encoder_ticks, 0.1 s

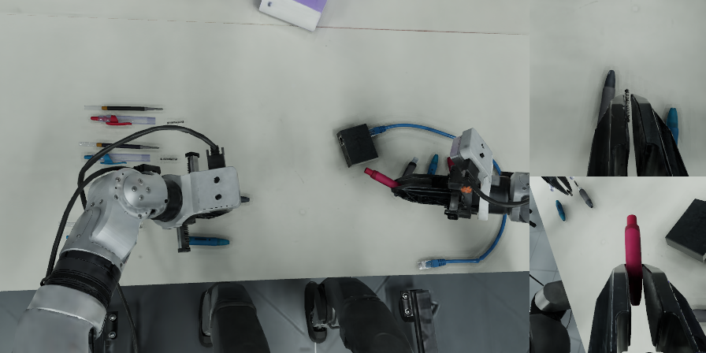R joints -42 -62 33 -12 73 47 34, 262 -57 83, 15 84 -53, 80 -42 -44, 10. L joints -33 86 -48 0 -44 -3 -57, 230 178 43, 8 -68 -73, -99 -15 4, 3. Camera 133 212 701, 21 -13 -97, 3 -99 14
1574,1339,2420,1915,2882,2578,2435,10,1674,3028,1497,2045,1551,2010,1400,3

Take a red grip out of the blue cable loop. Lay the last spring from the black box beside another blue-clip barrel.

1538,1383,2436,1954,2910,2617,2439,0,1765,3049,1511,2252,1534,1738,1258,0
